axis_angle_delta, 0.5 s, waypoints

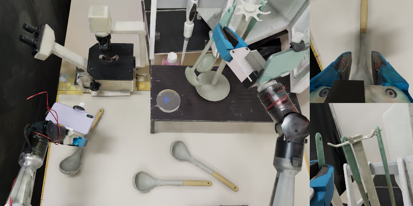R 458 -204 530, 93 37 8, 37 -89 -27, 7. L 303 263 79, 28 -10 -95, -37 -93 -1, 39. Camera -2 3 1046, 43 -5 -90, -4 -100 3

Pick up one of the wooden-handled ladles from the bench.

right position: 0.0 0.1 0.0; rotation: -0.44 -0.08 0.89 0.3; gripper: 0.0
left position: -0.9 0.2 -0.9; rotation: 0.17 0.91 -0.38 2.5; gripper: 4.0
